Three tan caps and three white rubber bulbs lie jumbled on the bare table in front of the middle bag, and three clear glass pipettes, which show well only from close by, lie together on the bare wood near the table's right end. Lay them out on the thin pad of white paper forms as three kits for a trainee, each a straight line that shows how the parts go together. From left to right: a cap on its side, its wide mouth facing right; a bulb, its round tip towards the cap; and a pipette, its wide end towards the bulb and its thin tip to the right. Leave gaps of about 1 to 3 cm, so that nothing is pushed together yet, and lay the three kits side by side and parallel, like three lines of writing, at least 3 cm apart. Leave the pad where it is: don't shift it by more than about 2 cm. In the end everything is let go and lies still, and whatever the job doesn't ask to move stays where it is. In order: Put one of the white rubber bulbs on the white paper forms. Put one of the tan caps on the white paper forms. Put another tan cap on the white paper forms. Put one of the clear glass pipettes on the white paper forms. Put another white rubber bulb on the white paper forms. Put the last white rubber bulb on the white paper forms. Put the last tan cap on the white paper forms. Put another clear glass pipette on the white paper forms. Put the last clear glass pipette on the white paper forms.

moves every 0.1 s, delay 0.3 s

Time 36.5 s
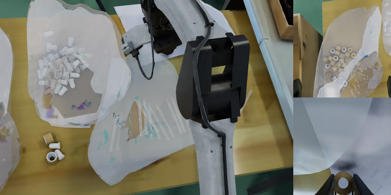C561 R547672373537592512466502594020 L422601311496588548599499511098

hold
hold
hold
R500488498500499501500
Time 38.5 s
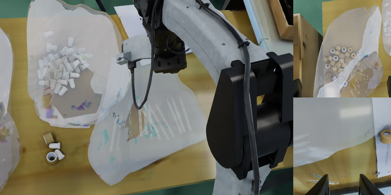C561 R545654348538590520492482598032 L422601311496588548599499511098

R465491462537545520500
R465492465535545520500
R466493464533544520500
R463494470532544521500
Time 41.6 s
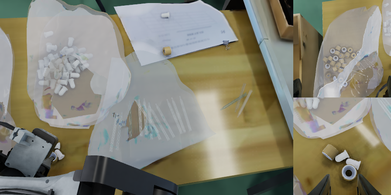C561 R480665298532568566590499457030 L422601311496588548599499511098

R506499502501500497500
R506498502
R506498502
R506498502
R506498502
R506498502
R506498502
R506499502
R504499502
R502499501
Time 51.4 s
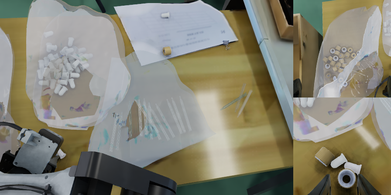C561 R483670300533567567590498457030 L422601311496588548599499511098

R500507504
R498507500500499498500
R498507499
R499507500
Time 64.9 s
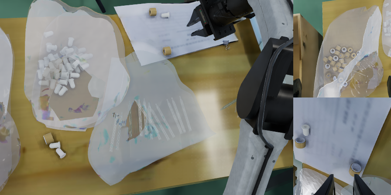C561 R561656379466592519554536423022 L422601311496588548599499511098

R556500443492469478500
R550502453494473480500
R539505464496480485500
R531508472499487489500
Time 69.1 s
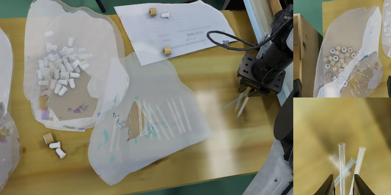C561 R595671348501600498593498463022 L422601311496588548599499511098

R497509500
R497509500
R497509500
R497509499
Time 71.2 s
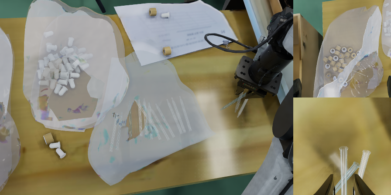C561 R594673348501600497593498462022 L422601311496588548599499511098

R500500500500500500484
R500500500500500500484
R500501500500500500494
hold
hold
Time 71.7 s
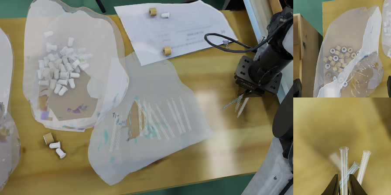C561 R594673348501600497593498462008 L422601311496588548599499511098

hold
R501484501501500500500
R501468503503500499500
R498456505503498501500
R495448508504496502500
R490453515506487502500
R484462518506478503500
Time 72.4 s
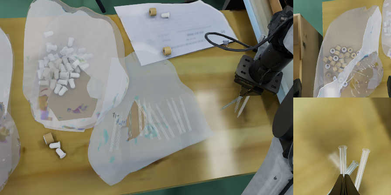C561 R594672348500600496593498462002 L422601311496588548599499511098

R480469528509466502500
R479473537513458500500
R479481542515453499500
R478488542514451498500
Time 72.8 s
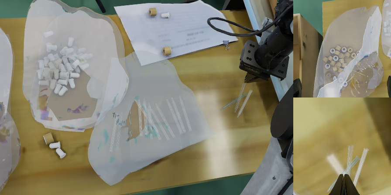C561 R593662353501600501596499473002 L422601311496588548599499511098

R478492544515450496500
R478490546516449494500
R478489547518449493500
R479489549519449491500
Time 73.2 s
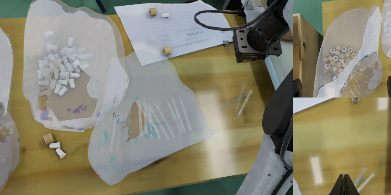C561 R586657363500599512599498515002 L422601311496588548599499511098

R479491550519449490500
R478491550519449488500
R478492551520450487500
R477492550520450486500
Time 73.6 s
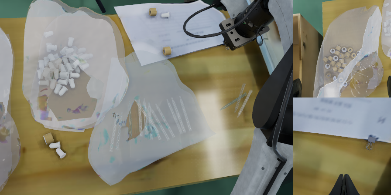C561 R579657375498597524581487557002 L422601311496588548599499511098

R478493550520451484500
R478494550521451482500
R478497549521453481500
R479500548521454480500
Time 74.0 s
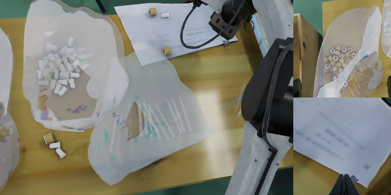C561 R573658387496593537544468584002 L422601311496588548599499511098

R484503547518463483500
R488505544515472485500
R492506533510483492500
R494507522505491496500
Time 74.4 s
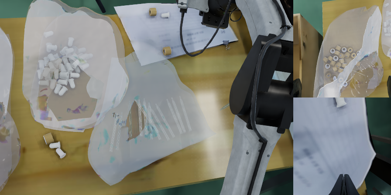C561 R567662399493587548499451587002 L422601311496588548599499511098

R496504513504495498500
R498501509504497499500
R498497506503497500500
R499496505503497500500
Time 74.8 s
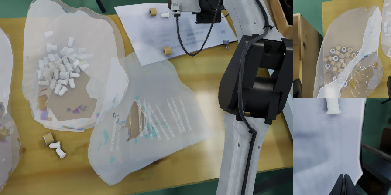C561 R565668407492585553481447583002 L422601311496588548599499511098

R499495505503498500500
R499495505503498500500
R499495505503498500500
R498496504502498500500
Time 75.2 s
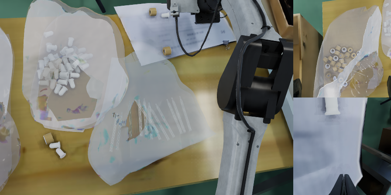C561 R565669408492584553480446582002 L422601311496588548599499511098

R498496504502498500500
R498496504502498500500
R499496504502498500500
R499496504502498500500
R499496504502498500500
R498496504502498500500
R498496504502498500500
R499496504
R499496504
R499496504
R499496504
R498496504
R498496504
R499496503
R499496503
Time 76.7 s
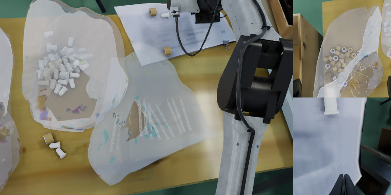C561 R565669408492584554480446582002 L422601311496588548599499511098

R499497502
R499497502
R499497502
R498497502
R494486499501500502500
R490476496501502502500
R486473495500510508524
R484470495500518513524
R482467496500529519513
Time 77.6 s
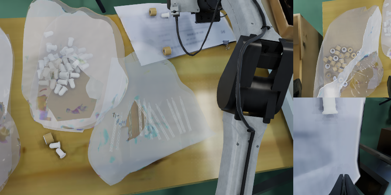C561 R564669408492584554479446581002 L422601311496588548599499511098

R483464496500536523500
R482465498500541525500
R481469499500543527500
R482475498499545528500
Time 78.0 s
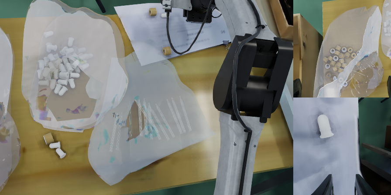C561 R559668407491585552498448585025 L422601311496588548599499511098

R482478497498545529500
R483477497499546529500
R483475499500546528500
R482474499500547528500
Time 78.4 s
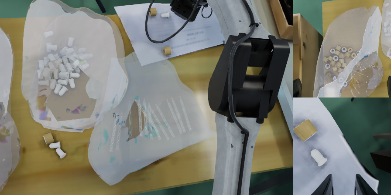C561 R551665406491585551541456580025 L422601311496588548599499511098

R482473501500547528500
R484478501500542526500
R487483501500537523500
R488489501500527516500
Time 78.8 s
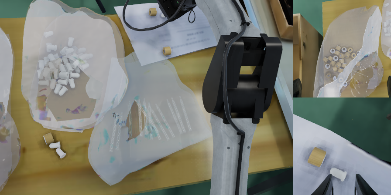C561 R544666405491587549579476556025 L422601311496588548599499511098

R488494501501519510500
R492492502502512505500
R497492502503508503500
R502491502503506501500
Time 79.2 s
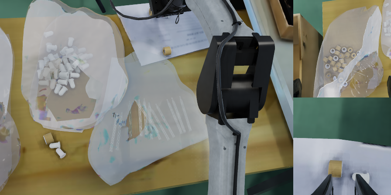C561 R539667404489587548595496530025 L422601311496588548599499511098

R505491502503505501500
R505488503503504500500
R504487503503503500500
R504487503503503500500
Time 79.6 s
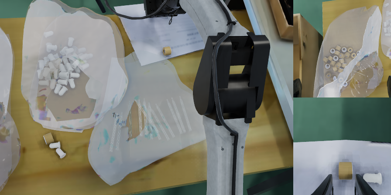C561 R536668404489587548597499524025 L422601311496588548599499511098

R504487503503503500500
R504487503503503500500
R504487503503503500500
R504487503503503500500
R504487503503502500500
R503487503503502500500
R502488503503501500500
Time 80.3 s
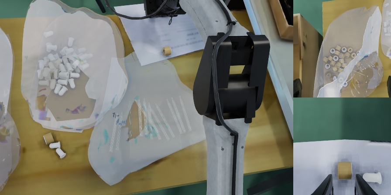C561 R536668404490587548597499523025 L422601311496588548599499511098

R502488503503501500500
R502488503503500500500
R501488503503500500500
R501488503503500500500
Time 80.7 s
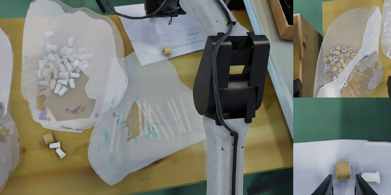C561 R537668404491587548598499522025 L422601311496588548599499511098

R501488503503500500500
R501488503503500501500
R501488503503500501500
R501488502
R501489502
R501489502
R501490501
R501491501
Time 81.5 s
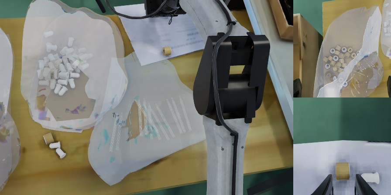C561 R537668404491587548598498522025 L422601311496588548599499511098

R501491501
R499495504502498500500
R497499507503497499500
R497498507503497499500
R498503507502497499500
R498507505501497499500
R498511503
R499516502
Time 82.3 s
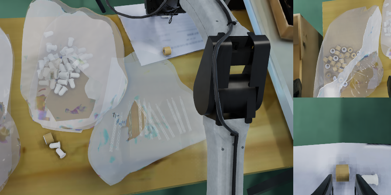C561 R537667405491586550598498522025 L422601311496588548599499511098

R499520500498498499500
R499524498497498499500
R499526497496498499500
R499526496496499499500
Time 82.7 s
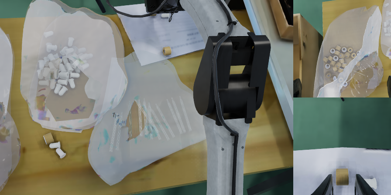C561 R537665406490585552597498522025 L422601311496588548599499511098

R499526496496499499500
R499526496496499499500
R499524496496499499500
R499523496496499499500
